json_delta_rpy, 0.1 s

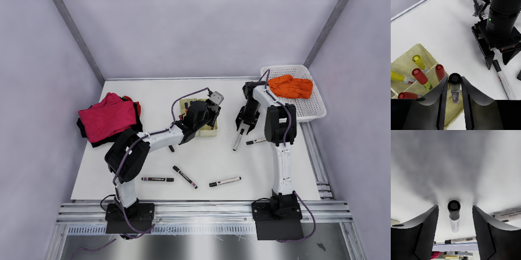R 398 -214 15, -16 7 -98, -43 -90 1, 46. L 401 -66 168, 72 -62 -32, -66 -75 -3, 18. Camera -160 16 970, 51 1 -86, 0 -100 -2

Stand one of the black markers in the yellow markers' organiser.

{"right": {"grip": 0.56}, "left": {"grip": 0.17}}
